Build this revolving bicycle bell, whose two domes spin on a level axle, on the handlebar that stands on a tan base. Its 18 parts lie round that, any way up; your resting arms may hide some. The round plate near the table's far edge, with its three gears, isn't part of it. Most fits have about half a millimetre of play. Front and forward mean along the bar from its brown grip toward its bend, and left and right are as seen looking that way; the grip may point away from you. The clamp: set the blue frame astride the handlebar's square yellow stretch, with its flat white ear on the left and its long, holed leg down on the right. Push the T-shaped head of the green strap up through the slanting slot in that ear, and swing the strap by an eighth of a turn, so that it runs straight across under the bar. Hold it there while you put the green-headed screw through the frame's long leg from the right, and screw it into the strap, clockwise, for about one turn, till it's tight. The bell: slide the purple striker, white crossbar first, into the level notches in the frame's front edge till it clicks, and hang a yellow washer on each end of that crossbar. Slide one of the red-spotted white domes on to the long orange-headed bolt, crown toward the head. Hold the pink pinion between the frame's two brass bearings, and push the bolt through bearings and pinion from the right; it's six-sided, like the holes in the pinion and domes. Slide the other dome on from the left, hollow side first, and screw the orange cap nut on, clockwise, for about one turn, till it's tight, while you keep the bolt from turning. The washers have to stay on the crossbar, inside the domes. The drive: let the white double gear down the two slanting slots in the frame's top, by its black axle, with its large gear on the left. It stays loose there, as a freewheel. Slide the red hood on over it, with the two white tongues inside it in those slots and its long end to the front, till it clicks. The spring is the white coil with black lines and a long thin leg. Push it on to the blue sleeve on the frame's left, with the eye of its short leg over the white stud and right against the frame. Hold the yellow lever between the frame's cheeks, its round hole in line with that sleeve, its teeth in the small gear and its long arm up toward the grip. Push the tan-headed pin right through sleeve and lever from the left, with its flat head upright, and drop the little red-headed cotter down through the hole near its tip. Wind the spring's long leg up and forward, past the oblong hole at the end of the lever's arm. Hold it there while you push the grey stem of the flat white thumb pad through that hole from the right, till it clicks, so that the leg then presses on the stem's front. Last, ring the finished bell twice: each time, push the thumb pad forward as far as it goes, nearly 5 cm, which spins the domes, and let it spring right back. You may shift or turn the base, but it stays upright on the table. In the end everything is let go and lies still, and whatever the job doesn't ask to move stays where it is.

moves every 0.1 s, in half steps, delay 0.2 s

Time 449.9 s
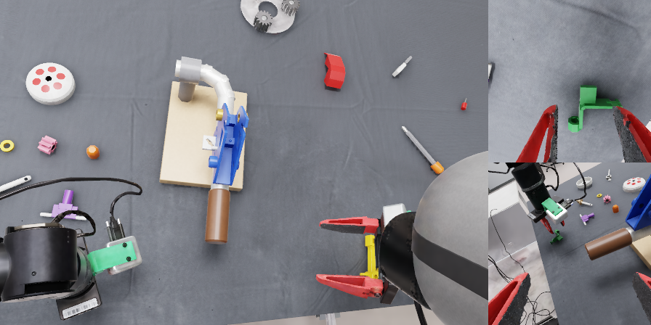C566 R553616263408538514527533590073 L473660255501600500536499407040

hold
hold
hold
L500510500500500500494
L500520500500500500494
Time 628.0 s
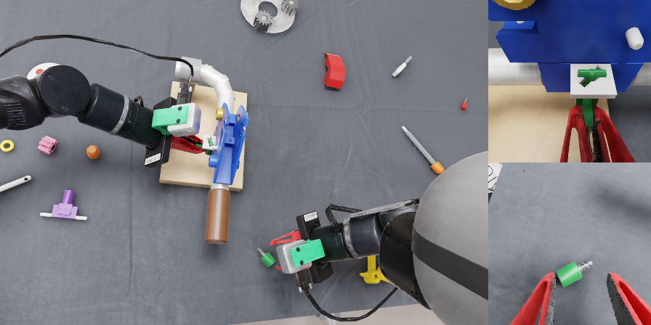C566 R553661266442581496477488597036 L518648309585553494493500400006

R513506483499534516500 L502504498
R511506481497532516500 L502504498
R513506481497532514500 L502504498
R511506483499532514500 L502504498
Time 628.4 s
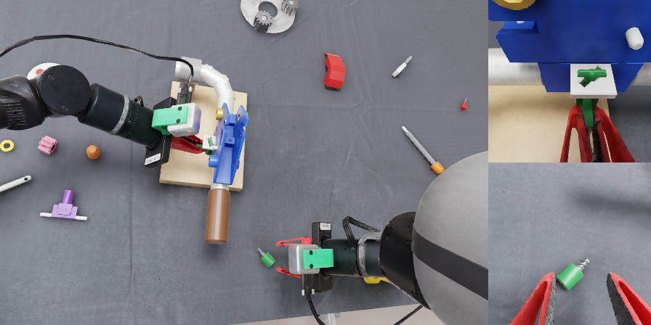C566 R554661265434574512503487599036 L518648309585553494493500400006

R511506481497532514500 L502504498
R512506479497532514500 L502504498
R512506479497532514500 L500504498
R510508479497532514500 L502504498
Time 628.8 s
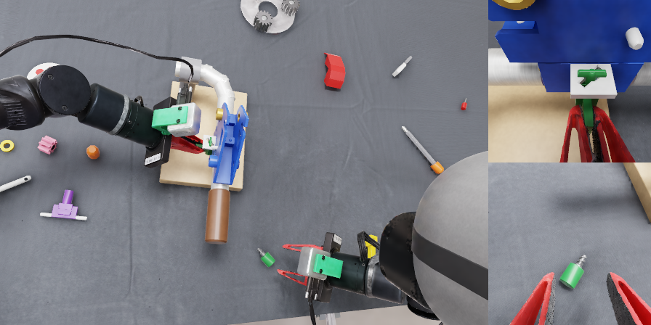C566 R556660264430566529528488595036 L518648309585553494493500400006

R510510479497532514500 L502504498
R510510479497534514500 L500504498
R508508479497534514500 L502504498
R506512478497532514500 L502504498
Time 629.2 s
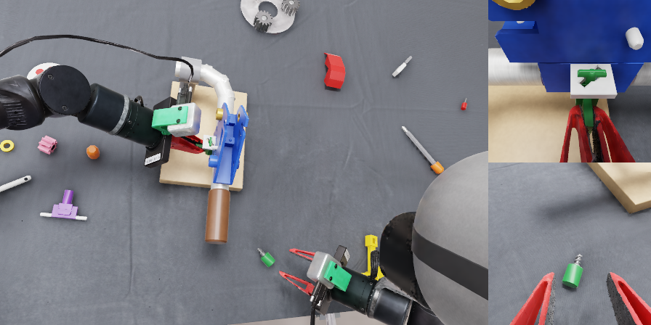C566 R558660262432557546551493586036 L518648309585553494493500400006

R499512480497530514500 L502504498
R499510484497518508500 L500504498
R495510488498508504500 L502504498
R494510496 L502504498
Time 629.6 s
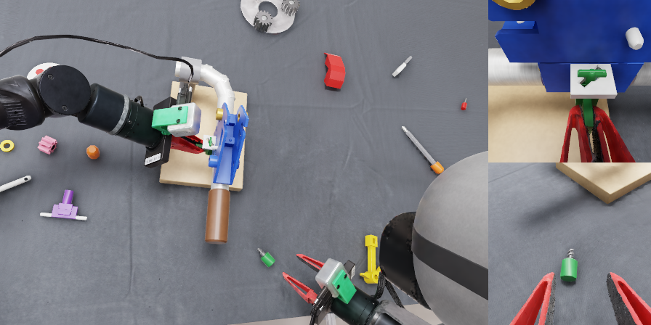C566 R559661260437553557567499574036 L518648309585553494493500400006

R494508500 L500504498
R494506500 L502504498
R494506500502502502500 L502504498
R494506500 L502504498
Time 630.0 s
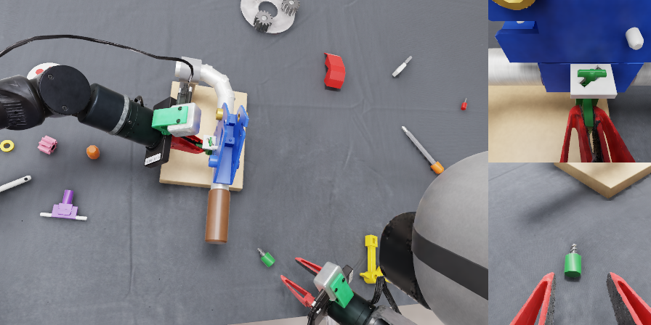C566 R559662260438553558568499573036 L518648309585553494493500400006

R494508498 L500504498
R494506500500502502500 L502504498
R494506500 L502504498
R494506500 L500504498
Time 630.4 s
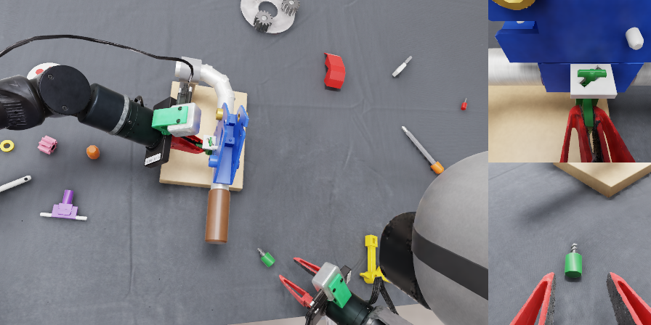C566 R559663260438552559569500572036 L518648309585553494493500400006

R496506500502502500500 L500504498
R496504500 L502504498
R494506498500502502500 L502504498
R494506500 L500504498
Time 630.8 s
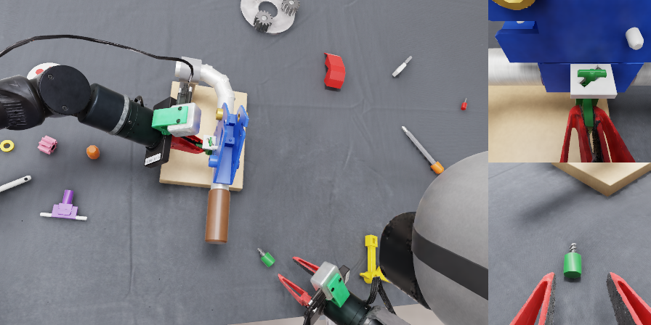C566 R559664260438551560570500572036 L518648309585553494493500400006

R494506500 L500504498
R494502500 L502504498
R496500500 L502504498
L500504498
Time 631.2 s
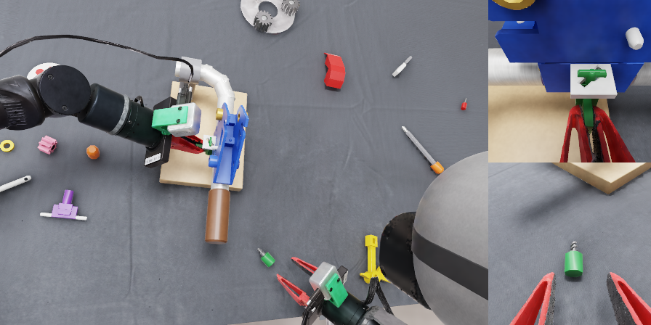C566 R558665260438551560570501571036 L518648309585553494493500400006

L502504498
L500504498
L500504498
L502504498
L502504498
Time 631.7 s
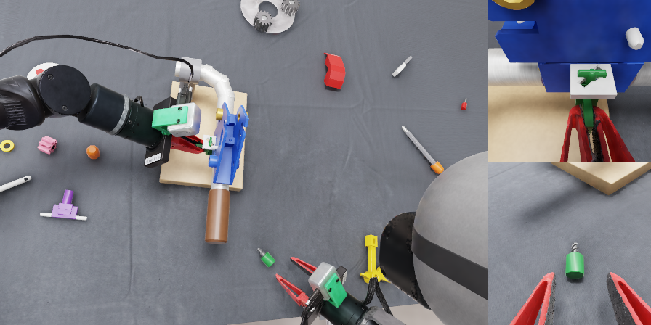C566 R558665260438551560570500571036 L518648309585553494493500400006

L500504498
L500504498
L502504498
L502504498
L500504498
R496508504500504500500 L500504498
R491514507 L502504498
R489514507500504498500 L500504498
R489512507 L500504498
R489510507498502500500 L502504498
R489510509 L502504498
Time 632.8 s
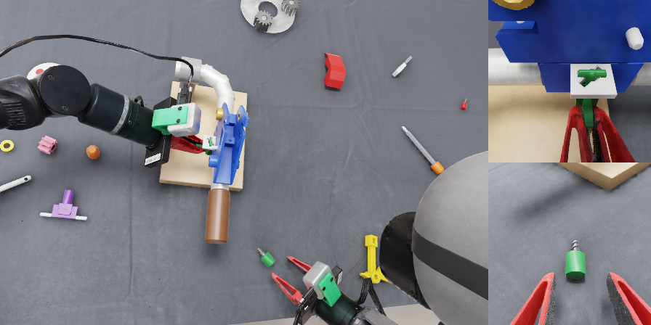C566 R557668261441552562572500570036 L518648309585553494493500400006

R491508509500502500500 L500504498
R491508507 L500504498
R491506507 L502504498
R493504508 L502504498
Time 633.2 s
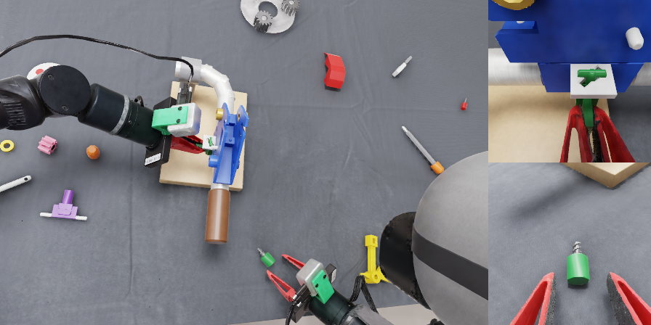C566 R555670262441552562573500569036 L518648309585553494493500400006

R493504508498502500500 L500504498
R496506506 L500504498
R494504506 L500504498
R496504506 L502504498
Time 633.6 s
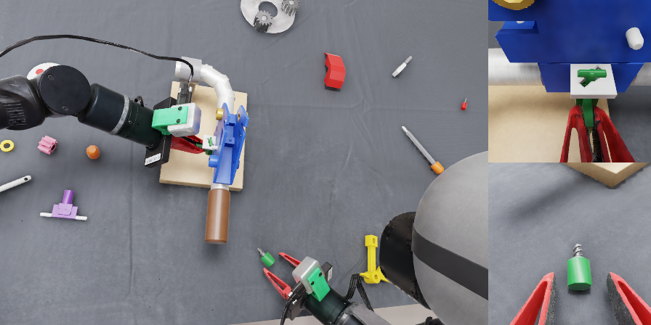C566 R554671263442552563573500568036 L518648309585553494493500400006

R496504506 L500504498
R496502506 L500504498
R496502506 L502504498
R496502506 L502504498
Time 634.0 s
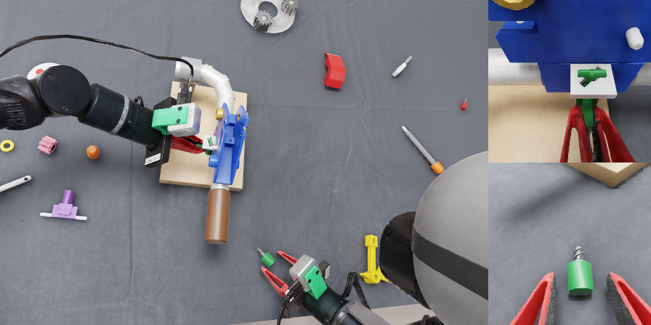C566 R553672264442552563573500568036 L518648309585553494493500400006

R496504504 L500504498
R496504504 L500504498
R496502504 L502504498
R496502506 L502504498
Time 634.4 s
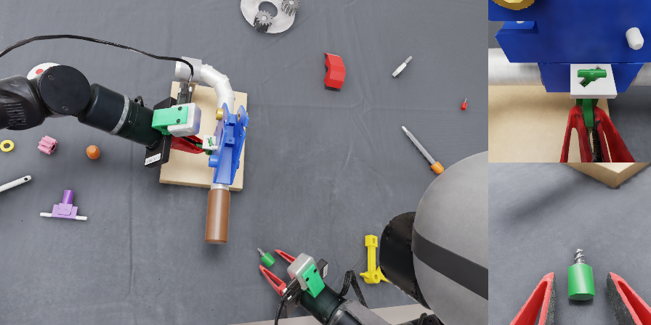C566 R552672264442552563573500568036 L518648309585553494493500400006

R496502506 L500504498
R496504506 L500504498
R498502504 L500504498
L500504498
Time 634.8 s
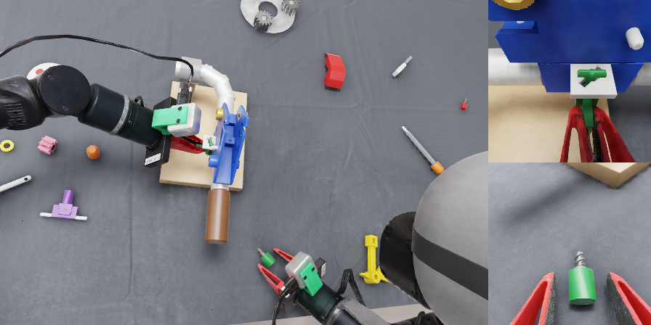C566 R552673265442552563573500568036 L518648309585553494493500400006

L500504498
L502504498
L500504498
L500504498
L500504498
L500504498
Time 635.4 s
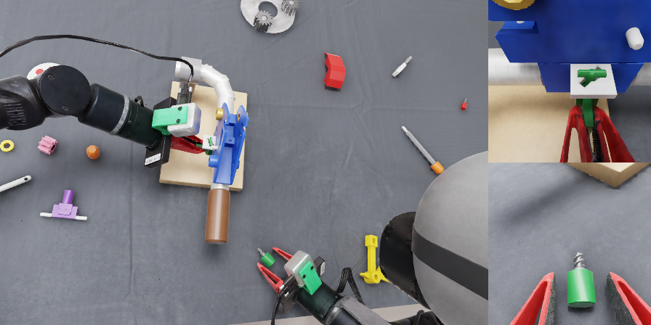C566 R552673265442552562573500568036 L518648309585553494493500400006

L502504498
L500504498
L500504498
L502504498
L502504498
L500504498
R500500500500500502464 L500504498
R500502500500500502464 L500504498
R500500500502500500479 L502504498
R502502500502500498483 L500504498
R502500500500500500483 L500504498
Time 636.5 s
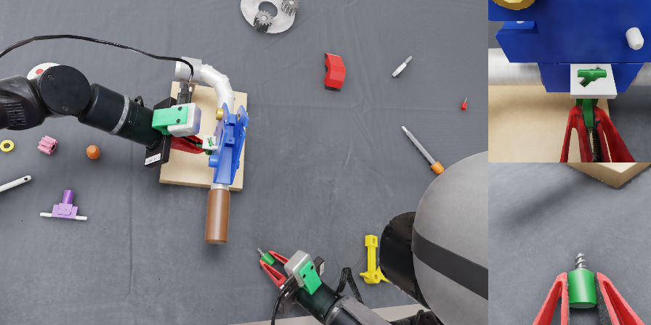C566 R551673265441552562573501568017 L518648309585553494493500400006

R500500500500500500483 L500504498
L500504498
L500504498
L500504498
L500504498
L502504498
L500504498
L500504498
L500504498
L502504498
L500504498
L500504498
L500504498
L502504498
R502488500 L500504498
R502476500 L500504498
R500468500 L500504498
R498468500 L500504498
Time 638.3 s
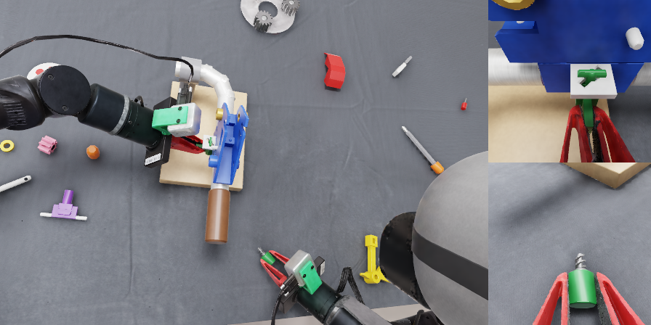C566 R552671265442552563574500568017 L518648309585553494493500400006

R498470500 L500504498
R498470500 L500504498
R498468500 L500504498
R498466500 L500504498
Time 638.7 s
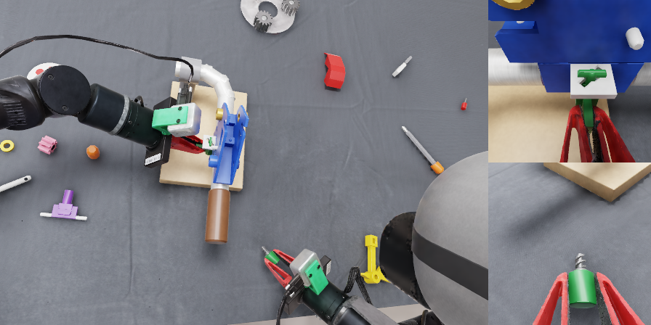C566 R552666265442552563574500568017 L518648309585553494493500400006

R496466500 L500504498
R494466500 L502504498
R494474500 L500504498
R494472500 L500504498
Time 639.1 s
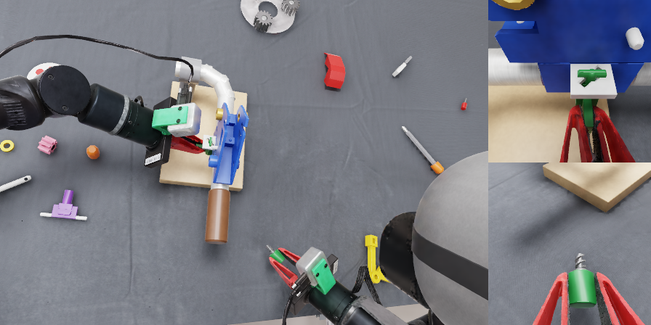C566 R552660265443553563574500568017 L518648309585553494493500400006

R496470498 L500504498
R494464500 L500504498
R494470500 L500504498
R494480500 L500504498
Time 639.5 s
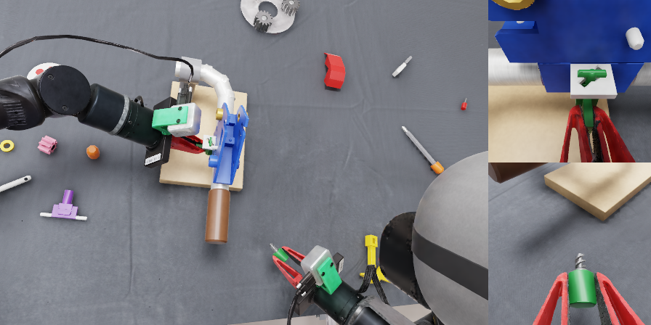C566 R552655265443553563574500567017 L518648309585553494493500400006

R494492498 L500504498
R496496498 L500504498
R496496498 L500504498
R496496498 L500504498
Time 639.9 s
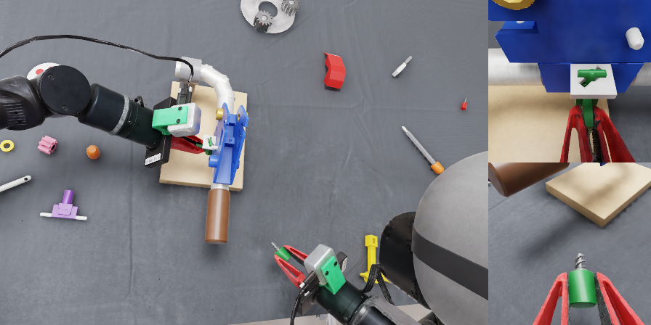C566 R552653266442552563574500568017 L518648309585553494493500400006

R496496498 L500504498
L500504498
L500504498
L500504498
L500504498
L500504498
L500504498
L500504498
R497500508506498498490 L500504498
R490498529522492496490 L502504498
R478496557543484489490 L500504498
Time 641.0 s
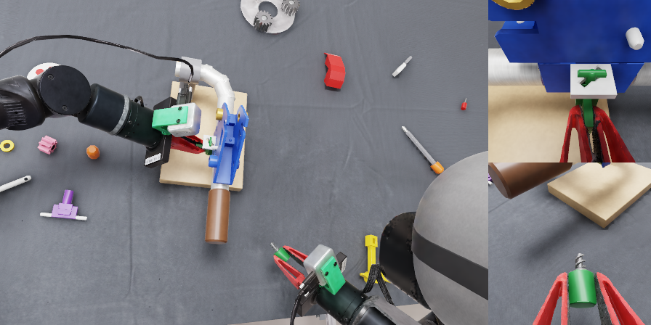C566 R551652265442552563573500568017 L518648309585553494493500400006

R474498582561478483490 L500504498
R471494600576472476490 L500504498
R472492608587468468490 L500504498
R476492611593468463490 L500504498
